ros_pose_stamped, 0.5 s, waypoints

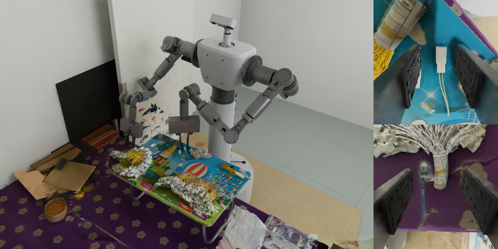R 434 -416 88, 23 2 -97, 9 -100 0, 45. L 404 44 318, 0 -1 -100, -75 66 -1, 31. Camera 1498 1049 1466, -61 -55 -56, -67 74 0
right_pose: {position: {x: 0.4343, y: -0.4156, z: 0.0877}, orientation: {x: -0.993, y: -0.042, z: -0.114, w: 0.006}}
right_gripper: {position: 0.0447}
left_pose: {position: {x: 0.4043, y: 0.0437, z: 0.3183}, orientation: {x: 0.410, y: -0.912, z: 0.004, w: 0.000}}
left_gripper: {position: 0.0307}

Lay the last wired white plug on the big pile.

right_pose: {position: {x: 0.4373, y: -0.4181, z: 0.0888}, orientation: {x: -0.993, y: -0.038, z: -0.111, w: 0.006}}
right_gripper: {position: 0.0435}
left_pose: {position: {x: 0.4015, y: 0.0439, z: 0.3003}, orientation: {x: 0.420, y: -0.908, z: 0.001, w: 0.003}}
left_gripper: {position: 0.0234}
